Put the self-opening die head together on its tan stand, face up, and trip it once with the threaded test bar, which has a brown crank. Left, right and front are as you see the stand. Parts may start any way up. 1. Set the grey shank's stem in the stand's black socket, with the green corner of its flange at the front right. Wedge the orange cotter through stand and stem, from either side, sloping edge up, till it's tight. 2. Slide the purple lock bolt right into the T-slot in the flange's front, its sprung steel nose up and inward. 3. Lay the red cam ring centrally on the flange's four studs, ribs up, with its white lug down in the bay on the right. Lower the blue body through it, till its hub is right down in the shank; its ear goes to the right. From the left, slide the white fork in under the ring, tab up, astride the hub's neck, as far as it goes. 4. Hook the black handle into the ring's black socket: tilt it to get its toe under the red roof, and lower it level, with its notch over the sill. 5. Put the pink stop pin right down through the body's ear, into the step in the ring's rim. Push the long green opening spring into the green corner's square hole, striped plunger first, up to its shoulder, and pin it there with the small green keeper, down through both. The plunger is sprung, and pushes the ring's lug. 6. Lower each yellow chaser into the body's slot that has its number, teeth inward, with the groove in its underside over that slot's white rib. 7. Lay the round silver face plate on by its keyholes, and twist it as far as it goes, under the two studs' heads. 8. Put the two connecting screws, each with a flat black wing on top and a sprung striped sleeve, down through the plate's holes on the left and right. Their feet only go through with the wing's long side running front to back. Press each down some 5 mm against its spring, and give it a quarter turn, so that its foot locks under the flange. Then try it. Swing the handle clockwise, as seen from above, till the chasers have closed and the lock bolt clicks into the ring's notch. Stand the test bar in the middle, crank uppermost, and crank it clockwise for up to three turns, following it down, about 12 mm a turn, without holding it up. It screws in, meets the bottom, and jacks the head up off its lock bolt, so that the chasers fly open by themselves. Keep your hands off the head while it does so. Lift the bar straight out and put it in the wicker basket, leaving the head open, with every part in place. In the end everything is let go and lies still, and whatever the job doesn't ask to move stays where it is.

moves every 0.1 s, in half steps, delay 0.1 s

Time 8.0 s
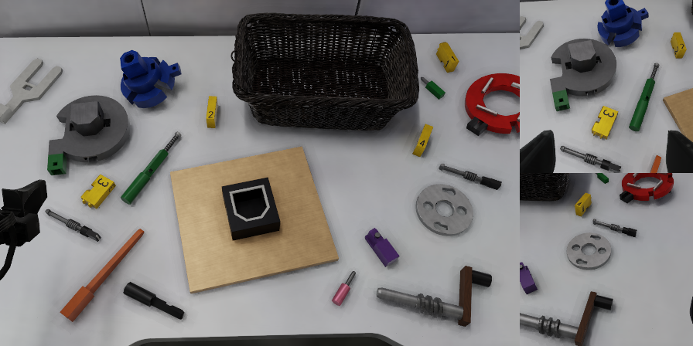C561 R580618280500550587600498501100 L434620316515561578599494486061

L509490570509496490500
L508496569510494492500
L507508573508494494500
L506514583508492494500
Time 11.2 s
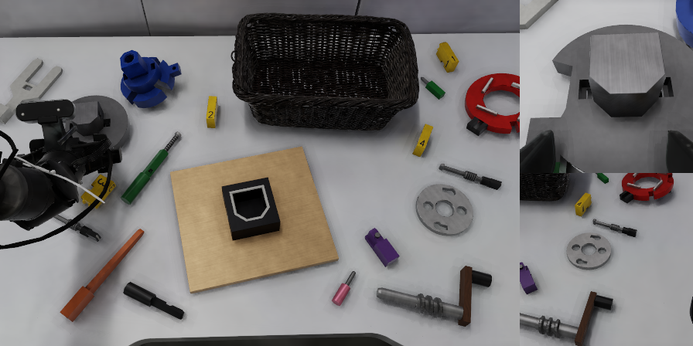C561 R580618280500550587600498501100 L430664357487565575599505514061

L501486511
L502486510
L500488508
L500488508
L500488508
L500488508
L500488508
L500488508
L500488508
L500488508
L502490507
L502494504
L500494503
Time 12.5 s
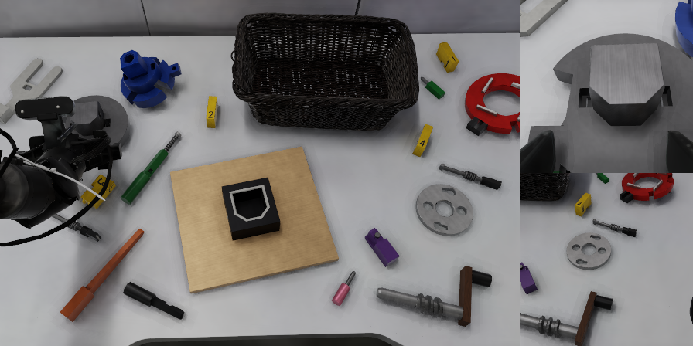C561 R580618280500550587600498501100 L430663358486564576599504514061

L501496501
L501496501
L500496503
L500496503
L499496501
L500496500
L500496500
L499496501
L499496501
L504494522504498498500
L509492541507496495500
L509494538507496495500
L506500535504496496500
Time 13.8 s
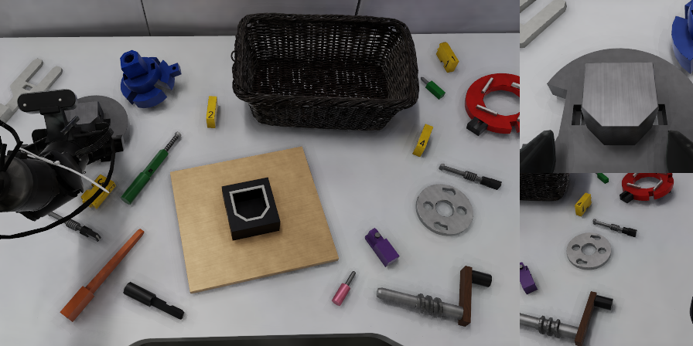C561 R580618280500550587600498501100 L431662363486561578599503515061

L502506531
L500506530501496496500
L500506521
L498510514
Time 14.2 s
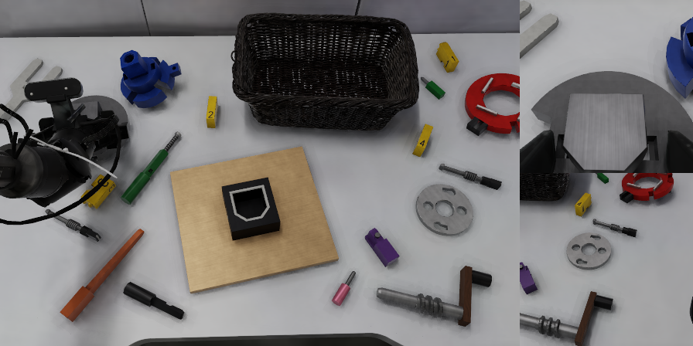C561 R580618280500550587600498501100 L432663368486560579599501516061

L496514510
L493514510
L495510509
L496510510
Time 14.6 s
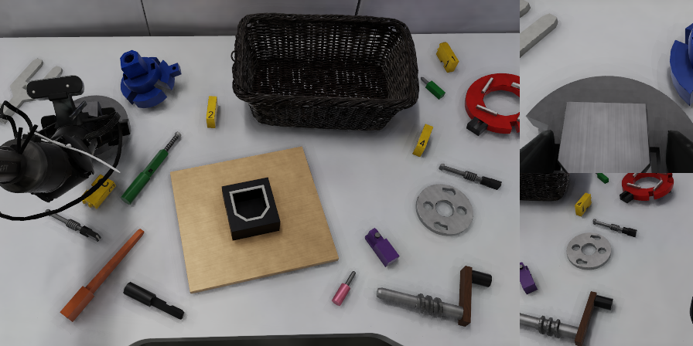C561 R580618280500550587600498501100 L431664370485560578598501518061

L498512511
L498512509
L497508506
L499504501
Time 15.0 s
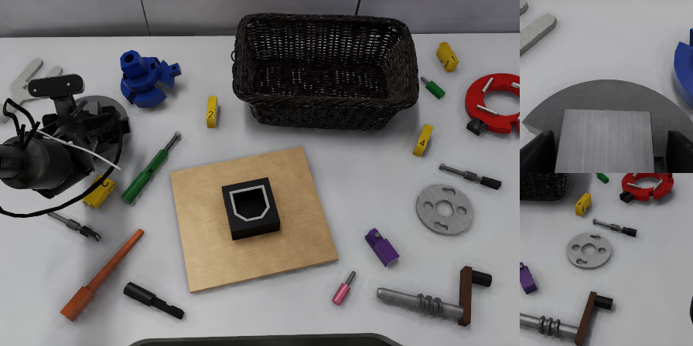C561 R580618280500550587600498501100 L431666371485560578598501518061

hold
hold
hold
R509486517504506504461 L500502500500500500460
R520472532509514505461 L500502500500500500460
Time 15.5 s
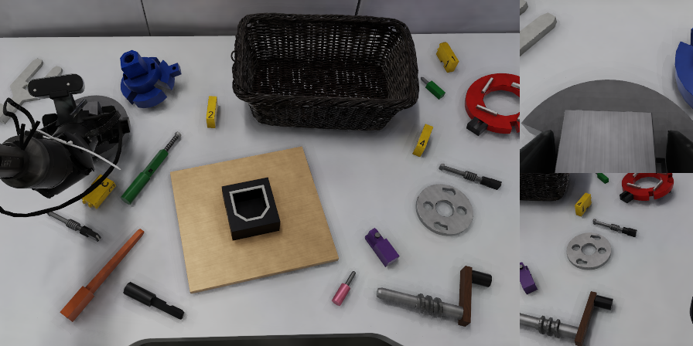C561 R580618280500550587600499501086 L431666371486561578598501518048

R527454551515520508475 L500500500500500500460
R530442565519522509494 L500496500500500500460
R529438566523522510500 L500496500500500500460
R522436571526518510500 L500494500499500501460
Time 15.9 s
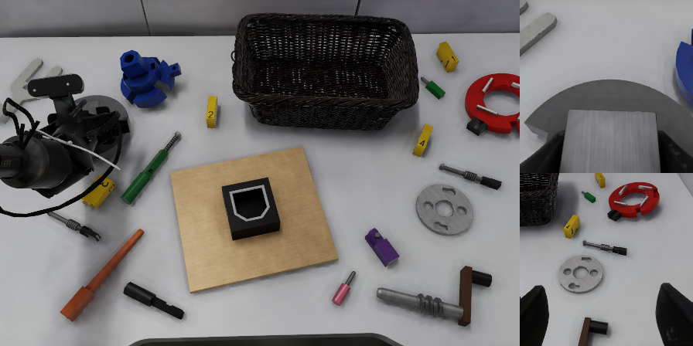C561 R584612289507544590599504490061 L431666371485561578598501518044

R517434574526514510500 L500492500
R515432576526512510500 L500490500
R507434579526508510500 L500488500
R497436581526504510500 L500486500
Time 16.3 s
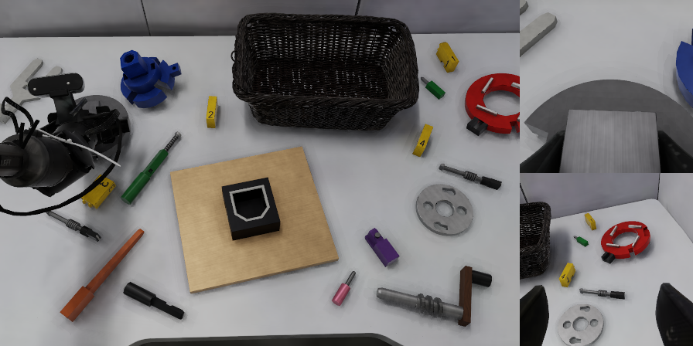C561 R587603301512534593598512483061 L431666371485561578598501518044

R490442577526500510500 L500484500
R480446576525494511500 L500478500
R473452578525492511500 L500472500
R470456575522490512500 L499468501
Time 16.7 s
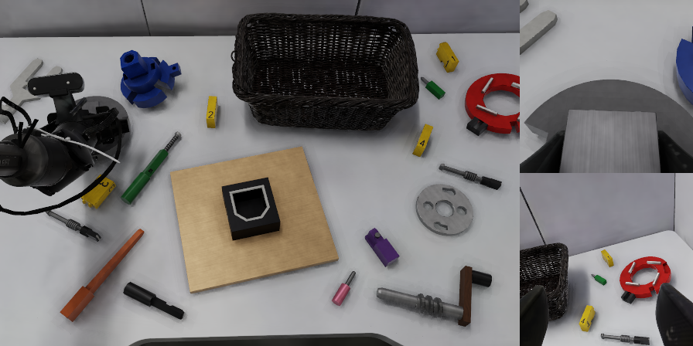C561 R584597313508524597597520487061 L431666371486563577598501517044

R457464574520484513500 L500446506507500501490
R446470572519478515500 L502424513511500499490
R441476568516476515500 L502408515514500499490
R441482560512476516500 L504390522522500496490
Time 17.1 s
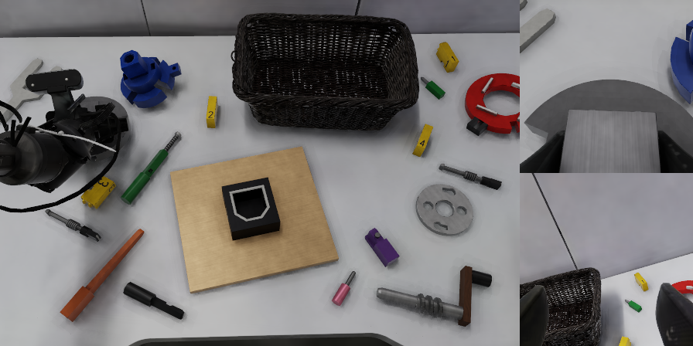C561 R577594325497516599596529498061 L432661370487564576599501516044

R439488553509474517500 L507380528527500494490
R437492549507474517500 L509372529529502494490
R452494535506480514500 L507394525525500496490
R446500532502476515500 L518396522523500483490
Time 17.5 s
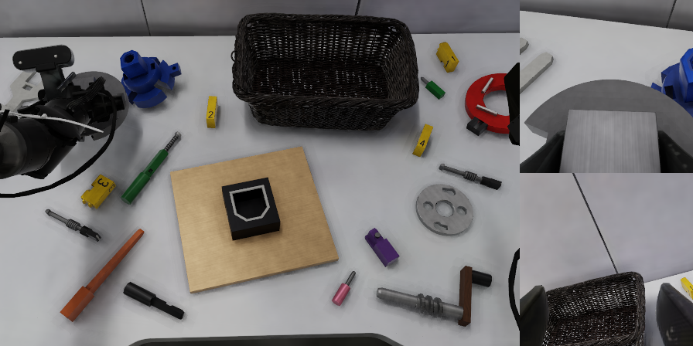C561 R567594333483512598592538512061 L434648373491557582599495515044

R437506534501470517500 L531396517523498472490
R441508530498472517500 L532402515520498469490
R433514526497468519500 L539408514517498464490
R428520524493466520500 L547416510512498460490
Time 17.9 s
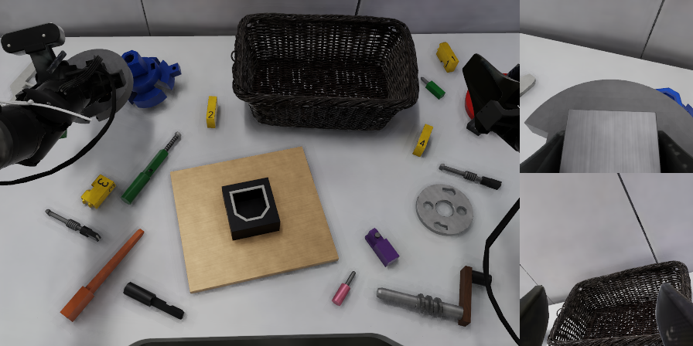C561 R558597337468513594586545523061 L438640374497554584597481515044

R444512517495474517500 L539432508511498467490
R443516513492472517500 L543438503508498464490
R437524510488468519500 L547438502505496459490
R427532507483462525500 L555436499502498453490
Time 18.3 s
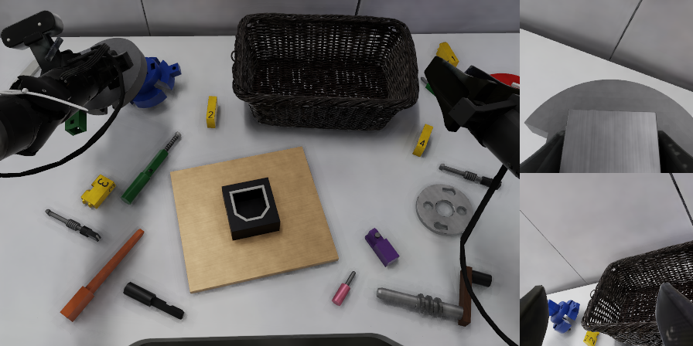C561 R549602340453514587577556532061 L444637374507556583591463518044

R424536501480460525500 L562434497499500450490
R427536494477462525500 L562434494497498449490
R431536489476464524500 L563436493496498448490
R437536483476464524500 L563436490493498448490
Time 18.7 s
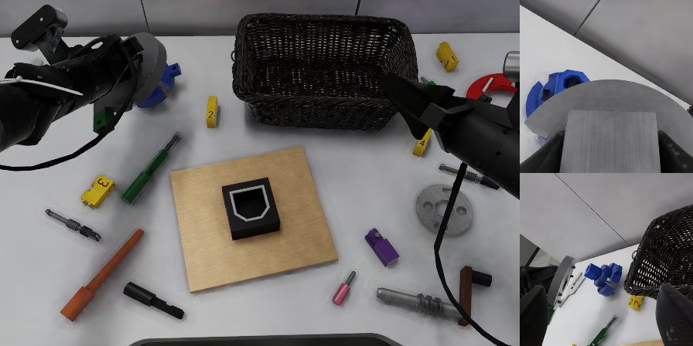C561 R536610339432518571559572537061 L455633372522558579577440523044

R437536481473464524500 L565434488493498448490
R439534478474466523500 L566432484490500448490
R441532479473468521500 L566430481490502451490
R440526489478474518500 L565426478488502451490
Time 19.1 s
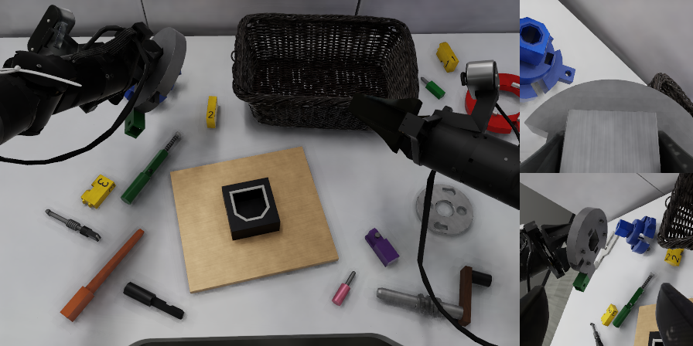C561 R528616336420519557545583534061 L463630369534559573561427530044

R436522499481478515500 L567424477486502450490
R441514512491486510500 L568422472483502450490
R446508521497494506500 L566422468485504451490
R467500519 L566422465482506451490
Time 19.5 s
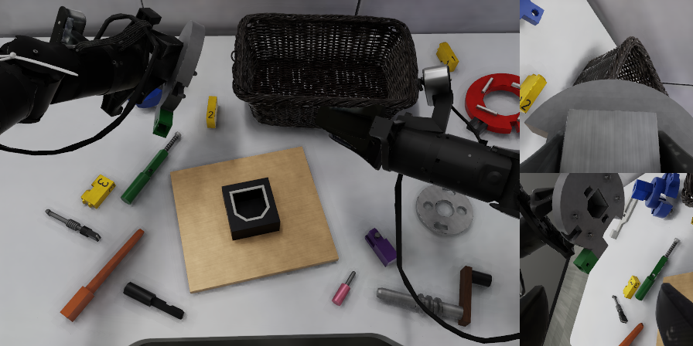C561 R517620336414519547536588531061 L474624364550558564540418542044

R484498515 L566418463481506453490
R496498510 L564416458478506453490
R500500508 L566414454476508452490
R500500508 L564412450475510453490
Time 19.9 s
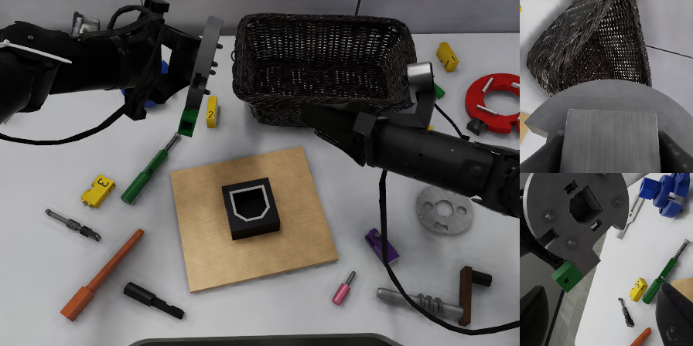C561 R516620337414518547536588531061 L483618358564555554523420555044

R500500508 L562410446475510453490
R502500507 L561408442472510456490
R502498507 L559406438471512458490
R502498507 L558410436470514459490
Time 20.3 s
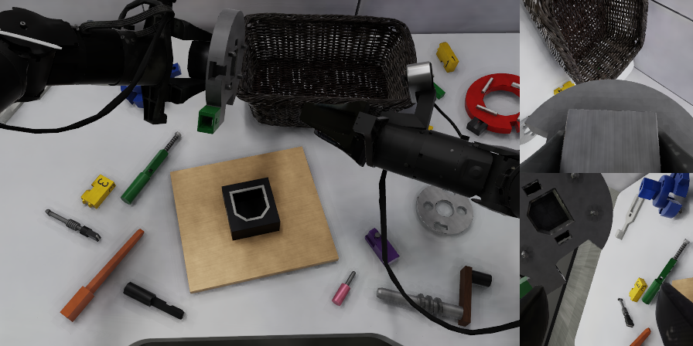C561 R516620337414518547536588531061 L490611352574551543511427567044

R502498507 L553414435468514461490
R502498507 L549426437466514464490
R502498507 L546434440463514466490
R500500506 L540466453462510474490
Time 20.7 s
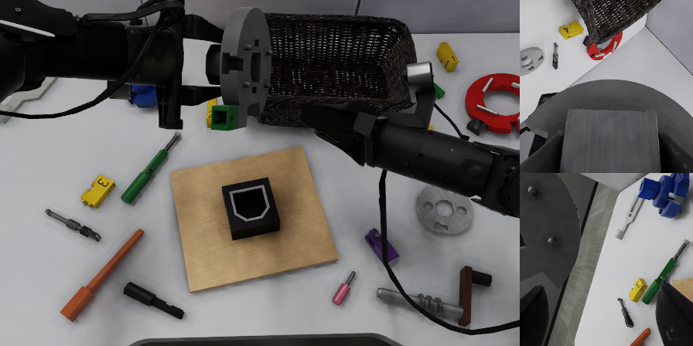C561 R516620337414518547536588531061 L497605343584547528505441581044

R500500506 L537496468459508479490
L526520486468502487490
L518524498478500491490
L514516502487498494490
